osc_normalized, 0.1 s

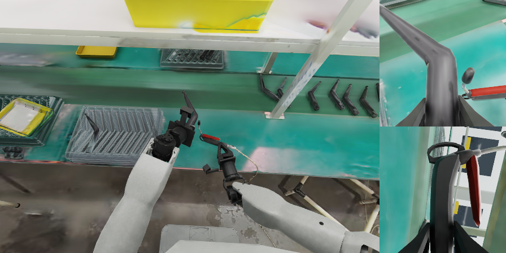R 492 -58 122, 96 25 -11, 7 14 99, 25. L 524 87 231, 71 -33 -62, -41 -91 1, 33. Base. Head 4 60. Camera 157 65 894, 48 2 -87, 5 -100 0

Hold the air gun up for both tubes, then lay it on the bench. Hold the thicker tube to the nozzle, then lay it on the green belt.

[0.000, 0.000, 0.000, 0.000, 0.000, 0.000, 1.00, 0.000, 0.000, 0.000, 0.000, 0.000, 0.000, 1.00, 0.000, 0.000, 0.000, 0.000, 0.000]
